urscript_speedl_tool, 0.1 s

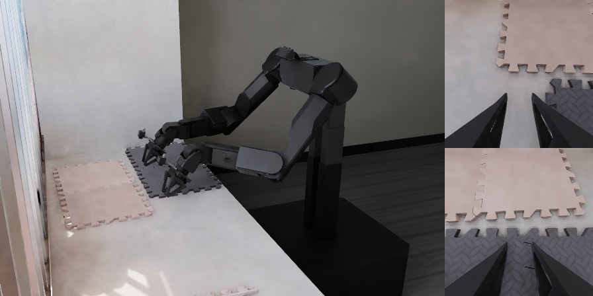R -328 752 1888, -62 76 -21, -33 -2 94, 41. L -204 749 1581, -57 77 -28, -41 3 91, 42. Base. Camera 801, 0 34 94, 100 0 0

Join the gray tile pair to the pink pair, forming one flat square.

speedl(in_tool([-0.135, 0.073, -0.143, 0.03, 0.12, -0.02]), a=5) # right
rq_move(147) # right
speedl(in_tool([-0.142, 0.066, -0.142, -0.04, 0.07, -0.01]), a=5) # left
rq_move(149) # left
set_base([0.000, 0.000, 0.00])
